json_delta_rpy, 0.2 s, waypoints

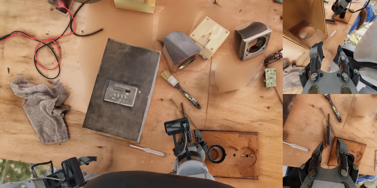R 269 -121 73, 58 1 -82, 35 -91 24, 40. L 135 138 140, 48 -76 -44, -85 -53 0, 42. Camera 207 21 1054, 17 3 -98, 16 -99 0

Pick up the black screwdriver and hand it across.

{"right": {"position": {"x": -0.1, "y": 0.3, "z": 0.2}, "rotation": {"roll": 0.0, "pitch": 0.0, "yaw": -0.1}}, "left": {"position": {"x": -1.3, "y": -1.8, "z": 0.0}, "rotation": {"roll": -0.3, "pitch": 0.3, "yaw": -0.4}}}
